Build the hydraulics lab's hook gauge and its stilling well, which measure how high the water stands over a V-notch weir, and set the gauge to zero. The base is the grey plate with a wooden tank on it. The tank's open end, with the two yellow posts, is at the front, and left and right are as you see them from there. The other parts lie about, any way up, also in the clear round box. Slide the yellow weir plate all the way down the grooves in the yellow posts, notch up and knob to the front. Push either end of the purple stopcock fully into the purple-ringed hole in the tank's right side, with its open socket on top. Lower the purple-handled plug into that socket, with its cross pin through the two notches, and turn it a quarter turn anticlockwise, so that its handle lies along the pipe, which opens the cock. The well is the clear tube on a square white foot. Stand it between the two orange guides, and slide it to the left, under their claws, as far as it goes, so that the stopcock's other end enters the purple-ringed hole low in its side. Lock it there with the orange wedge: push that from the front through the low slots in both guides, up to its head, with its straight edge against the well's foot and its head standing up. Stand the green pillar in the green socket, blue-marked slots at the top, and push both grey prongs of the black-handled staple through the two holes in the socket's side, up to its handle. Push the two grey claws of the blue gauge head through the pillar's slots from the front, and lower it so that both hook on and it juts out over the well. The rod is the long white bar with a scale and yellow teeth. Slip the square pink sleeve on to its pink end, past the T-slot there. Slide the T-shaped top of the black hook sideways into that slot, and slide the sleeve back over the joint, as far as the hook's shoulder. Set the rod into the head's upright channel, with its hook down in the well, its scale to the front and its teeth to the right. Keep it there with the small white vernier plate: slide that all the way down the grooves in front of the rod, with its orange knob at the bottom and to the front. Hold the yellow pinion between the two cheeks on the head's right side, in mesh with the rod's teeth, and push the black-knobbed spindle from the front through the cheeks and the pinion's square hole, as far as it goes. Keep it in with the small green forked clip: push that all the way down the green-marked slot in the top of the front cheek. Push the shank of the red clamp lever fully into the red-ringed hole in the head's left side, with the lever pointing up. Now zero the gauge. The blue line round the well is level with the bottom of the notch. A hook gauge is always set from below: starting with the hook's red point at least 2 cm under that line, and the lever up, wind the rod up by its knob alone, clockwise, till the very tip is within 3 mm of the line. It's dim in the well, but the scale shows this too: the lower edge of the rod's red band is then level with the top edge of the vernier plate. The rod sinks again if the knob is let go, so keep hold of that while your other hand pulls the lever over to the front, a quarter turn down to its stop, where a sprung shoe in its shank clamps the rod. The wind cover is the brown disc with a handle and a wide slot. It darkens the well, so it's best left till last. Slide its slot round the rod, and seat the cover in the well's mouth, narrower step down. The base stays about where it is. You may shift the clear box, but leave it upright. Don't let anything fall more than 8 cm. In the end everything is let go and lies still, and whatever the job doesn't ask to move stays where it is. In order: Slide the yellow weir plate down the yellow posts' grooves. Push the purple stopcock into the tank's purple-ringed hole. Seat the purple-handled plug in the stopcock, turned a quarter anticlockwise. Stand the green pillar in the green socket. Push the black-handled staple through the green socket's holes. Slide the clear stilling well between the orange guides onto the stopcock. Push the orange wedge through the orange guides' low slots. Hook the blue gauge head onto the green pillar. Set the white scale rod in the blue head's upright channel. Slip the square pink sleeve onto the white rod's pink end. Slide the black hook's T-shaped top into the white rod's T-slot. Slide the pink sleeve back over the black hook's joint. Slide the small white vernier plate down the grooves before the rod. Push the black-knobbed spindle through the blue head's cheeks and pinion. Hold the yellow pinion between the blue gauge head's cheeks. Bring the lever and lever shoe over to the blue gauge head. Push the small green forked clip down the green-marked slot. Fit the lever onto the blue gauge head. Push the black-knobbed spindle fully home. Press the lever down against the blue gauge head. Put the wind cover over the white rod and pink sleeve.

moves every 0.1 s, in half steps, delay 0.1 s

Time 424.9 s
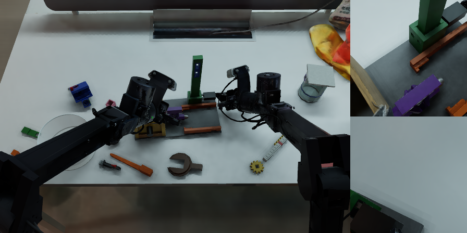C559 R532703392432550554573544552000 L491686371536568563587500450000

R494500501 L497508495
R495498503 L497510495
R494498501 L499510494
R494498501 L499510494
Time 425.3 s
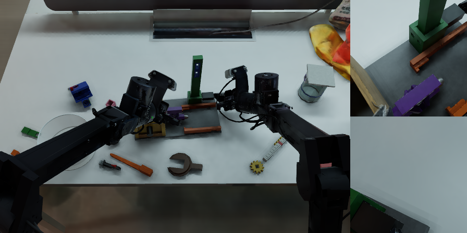C559 R530703391432550554573544552000 L491686371536568563587500450000

L497510495
R500500500 L497510497
L497510495
L497510495
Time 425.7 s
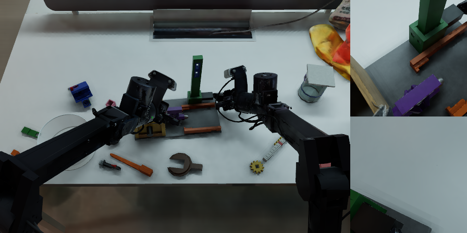C559 R530703391432550554573544552000 L491686371536568563587500450000

L499510494
L499510494
L497510497
L497510497
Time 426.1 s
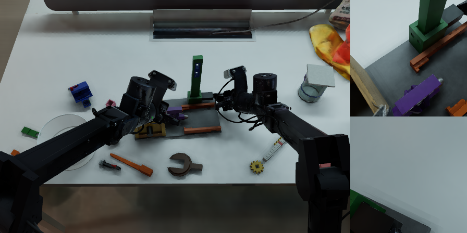C559 R530703391433550554574544551000 L491686371536568563587500450000

L497510495
L497508495
L497508495
L497510495
L497510495
L499510494
L499510494
L497510495
R521494503500504498500 L497488495
R543490506500508498500 L497466495
R555488507500518494540 L495438495500504502540
R557490506502528491540 L496412501508510498540
R543490506502526491540 L502400508513512493540
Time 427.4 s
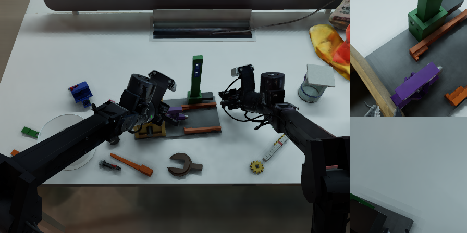C559 R536701392438551559578542546020 L489685369534574558586501449020

R539486509504528491540 L500388515520520489540
R546484509504534491540 L495386512524528490540
R537490507504528491530 L495404512522524490530
R535488508504530491514 L495400512524528490513
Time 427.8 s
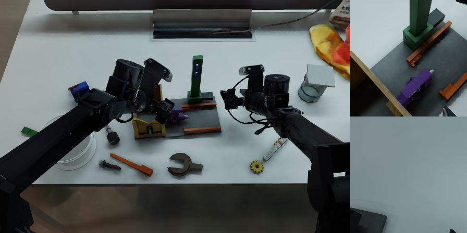C559 R543698392452553570587536533078 L487673369543571556579501439080

R541488506503536489500 L490398511526534489500
R547484507505542488500 L489388507530542486500
R550482508505544488500 L484384508532542488500
R550486508505544488500 L481392505530542488500
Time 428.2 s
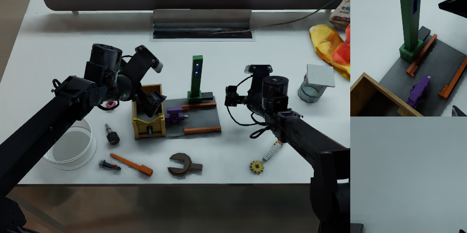C559 R550695393472554579595529514087 L484661371557564551565502424087

R549488506505544486500 L480396503528542489500
R550490504505544486500 L472406503529542491500
R550490504505544488500 L468414502529542491500
R550492504505544488500 L453428502529544491500
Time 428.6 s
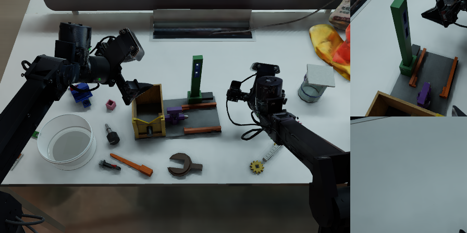C559 R557693393497553585597521490087 L478648372572556542546508411087

R550492504505544486500 L440440501527544491500
R548494502503542487500 L440478499525540492500
R549502500503542487500 L446508497525536494500
R539510498500530492500 L469506500521526495500
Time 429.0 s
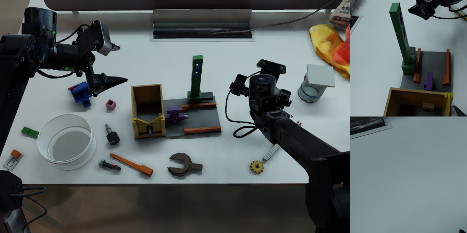C559 R564690394522548585593514467087 L466645373582549529525514404087

R539510498499532490500 L491484498519516495500
R544506501501538489500 L506466499517508496500
R551508497503544487500 L508464500516504496500
R552510495500544485500 L506466500516504496500
